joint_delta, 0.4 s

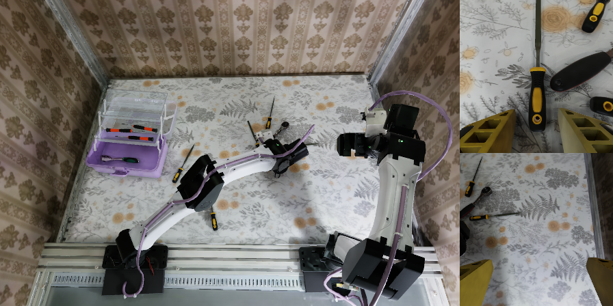R joints -22 66 66 -57 -11 -17, 281 -370 226, 57 -1 -82, 0 -100 1, 93. L joints -63 153 132 -61 -40 -74, 365 -101 14, 61 23 -76, 32 -95 -3, 39. Camera -150 -38 954, 48 5 -87, 2 -100 -5

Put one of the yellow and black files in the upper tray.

R500500500500500500501 L504490469539515509501
